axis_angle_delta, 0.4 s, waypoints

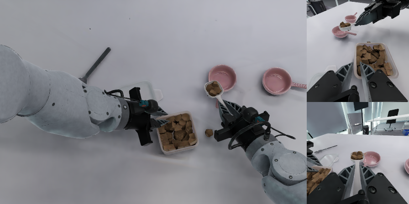R 440 -206 75, 76 49 -44, 47 -87 -15, 9. L 395 -64 45, 23 -67 -70, -94 -33 1, 16. Camera 127 -64 978, 32 3 -95, 10 -99 0

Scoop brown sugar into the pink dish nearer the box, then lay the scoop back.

right position: 2.9 -1.8 -1.0; rotation: -0.05 -0.98 0.17 0.2; gripper: 0.0
left position: -0.1 1.3 2.9; rotation: 0.87 -0.48 -0.13 0.6; gripper: 1.9
